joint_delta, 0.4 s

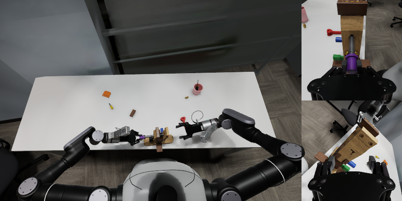R joints 113 67 -147 -103 29 -57 24, 305 -128 200, -10 94 -31, 73 29 62, 62. L joints -84 82 110 -122 -54 3 -39, 293 101 167, 8 -87 -48, -100 -9 0, 17. Camera 59 29 1159, 43 0 -90, -5 -100 -2

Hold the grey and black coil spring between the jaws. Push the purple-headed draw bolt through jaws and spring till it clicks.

R382401494567690486544501 L500500500500500500500483
